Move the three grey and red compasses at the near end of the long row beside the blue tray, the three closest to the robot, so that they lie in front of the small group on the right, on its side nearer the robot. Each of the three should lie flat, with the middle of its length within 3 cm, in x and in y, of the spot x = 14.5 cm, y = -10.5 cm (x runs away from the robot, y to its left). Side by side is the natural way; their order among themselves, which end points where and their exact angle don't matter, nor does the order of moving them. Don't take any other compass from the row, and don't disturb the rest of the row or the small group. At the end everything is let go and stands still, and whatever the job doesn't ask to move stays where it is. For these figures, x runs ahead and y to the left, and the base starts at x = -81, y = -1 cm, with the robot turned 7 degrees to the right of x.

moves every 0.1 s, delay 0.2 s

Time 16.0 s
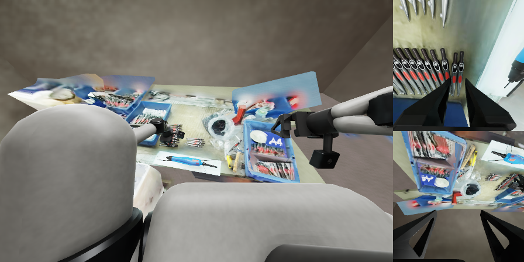C546 R578569316498583556400498499089e618562229 L456651363499600500494500400031e429565284

hold
L501503499
L501506497
L501509497
L500510498
L501509499
L502508500
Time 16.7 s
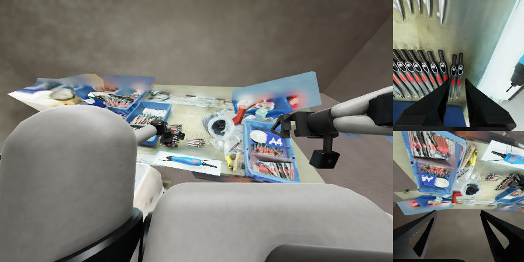C546 R578569316498583556400498499089e618562229 L456655362499600500494500400031e429566284

L501504500500500499483
L501502500500500499483
L500503499500500500491
L500503497499500500494
L500502498499500500494
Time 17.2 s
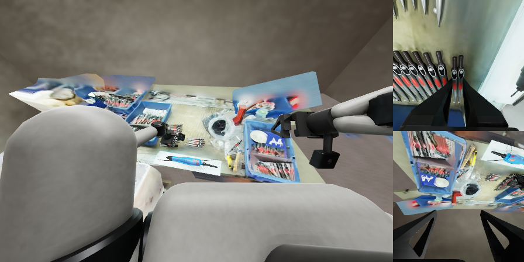C546 R578569316498583556400498499089e618562229 L456656363499600501494501400020e430566284

L500502498499500500494
L500498498499500500504
L500495498
L499487498
L500481498
L497480501
L495482502
L497490500
L497495499
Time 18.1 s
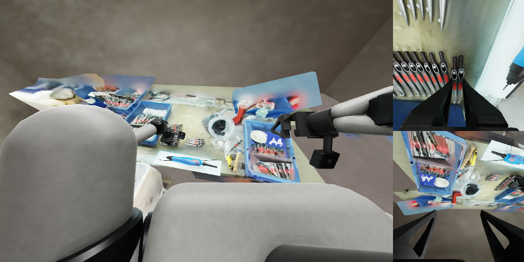C546 R578569316498583556400498499089e618562229 L457650363500600500493500400020e428565284

L497497499
L497497499
L498497499
L498497499
L499497500
L499498501
hold
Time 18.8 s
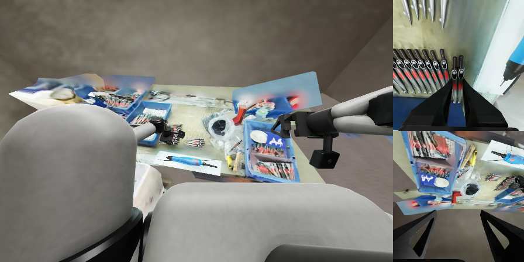C546 R578569316498583556400498499089e618562229 L457649363500600500494500400020e428564284

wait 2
L513503499e505504503
L547510496499501500500e519513511
L588513492499503500500e536523520
L618507490500506497500e549526525
L611495491502505497500e549520522
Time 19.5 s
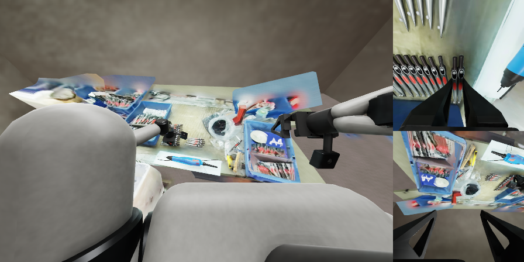C546 R578569316498583556400498499089e618562229 L470653360497600498495497400020e434566287

L574489497503503498500e535511515
L533492501502502499500e516503507
L505497503
L497500502
hold
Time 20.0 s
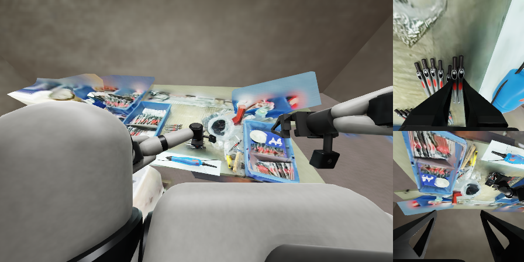C546 R578569316498583556400498499089e618562229 L503651357500600499488500401020e448573294

hold
hold
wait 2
L500505500e501503499
L500515498e503507497
L500518496e503509496
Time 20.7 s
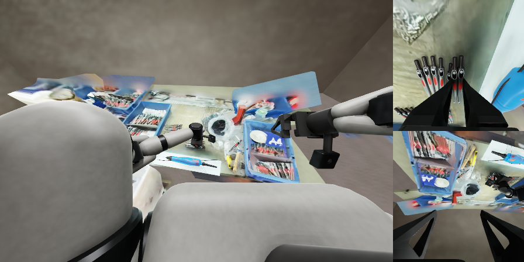C546 R578569316498583556400498499089e618562229 L502651357499600500489500401020e448573294

L504511496e502506497
L505502500
L504501500
L503501499
L503501499
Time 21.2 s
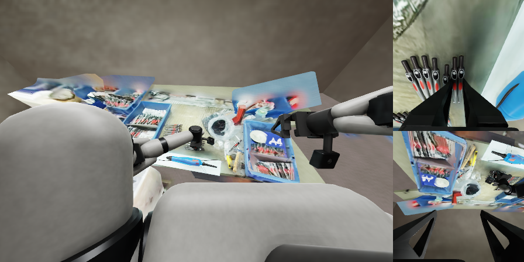C546 R578569316498583556400498499089e618562229 L501656356498600500489500401020e449575293

L503501499
L503501499
L501501499
hold
hold
hold
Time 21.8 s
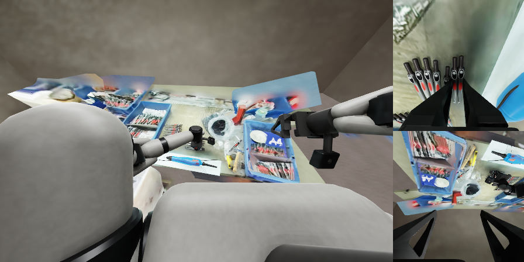C546 R578569316498583556400498499089e618562229 L502656356499600500489500401020e449575293

hold
hold
hold
L499501499500500500514
L500501499500500500510
L500500500500500500505
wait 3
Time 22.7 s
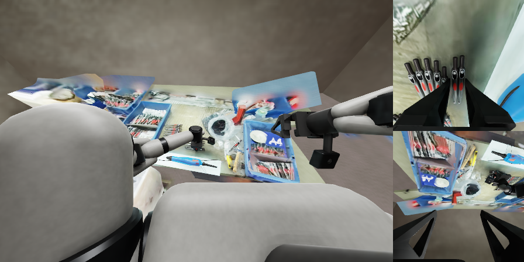C546 R578569316498583556400498499089e618562229 L502656356500600500489500401030e449575293

L500492500
L500486500
L500477501
L498469504
L497474505502500501490
L497483504501500501490
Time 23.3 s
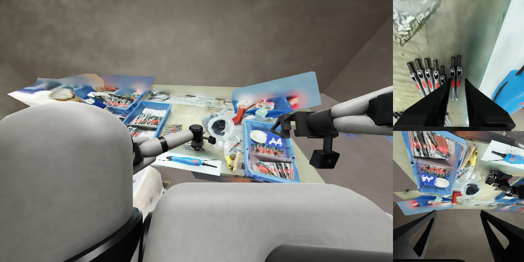C546 R578569316498583556400498499089e618562229 L503648356500600500488500401027e447573294

L497491502
L497495501
L499495502
L499496502
L499496502
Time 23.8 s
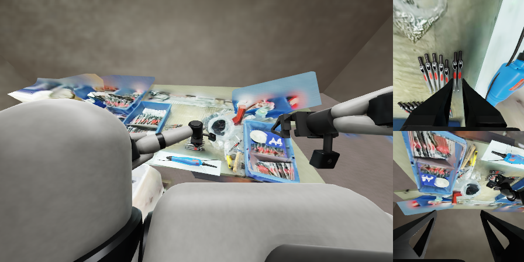C546 R578569316498583556400498499089e618562229 L503646356500600499489499401019e446571294

L499496502
L499496502
L499498501
hold
L476504510500496500500e492498497
L423511528500488501500e477492491
L376512541501482501500e465486486
